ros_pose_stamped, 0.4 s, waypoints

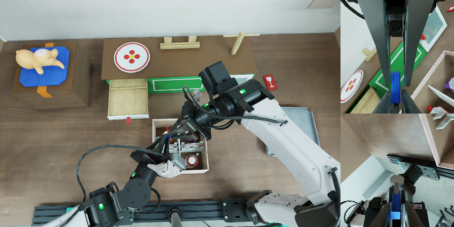R 215 12 242, -23 77 -60, -47 -63 -62, 10. L 202 39 227, 87 -46 -20, -47 -62 -62, 7. Camera 68 28 791, 35 -1 -94, -3 -100 0
right_pose: {position: {x: 0.2154, y: 0.0120, z: 0.2419}, orientation: {x: -0.877, y: 0.173, z: 0.211, w: 0.397}}
right_gripper: {position: 0.0104}
left_pose: {position: {x: 0.2024, y: 0.0389, z: 0.2267}, orientation: {x: -0.645, y: 0.429, z: -0.629, w: 0.064}}
left_gripper: {position: 0.0074}

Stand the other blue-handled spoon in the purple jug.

right_pose: {position: {x: 0.2154, y: 0.0121, z: 0.2421}, orientation: {x: -0.876, y: 0.174, z: 0.211, w: 0.396}}
right_gripper: {position: 0.0001}
left_pose: {position: {x: 0.2019, y: 0.0382, z: 0.2261}, orientation: {x: -0.645, y: 0.431, z: -0.628, w: 0.062}}
left_gripper: {position: 0.0032}
